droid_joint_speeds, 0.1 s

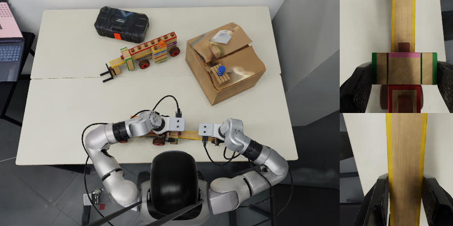R joints -51 -77 41 -36 16 61 69, 227 -165 80, 2 23 -97, 99 -11 -1, 31. L joints -91 50 -66 -18 -56 59 -40, 245 -8 116, -6 -51 -86, -99 10 0, 63. Camera 14 3 1034, 32 0 -95, -2 -100 -1

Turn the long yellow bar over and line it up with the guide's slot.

[-0.07, 0.07, 0.05, -0.03, -0.02, 0.11, -0.01, 1.00, 0.00, 0.00, 0.00, 0.00, 0.00, 0.00, 0.00, 0.72]
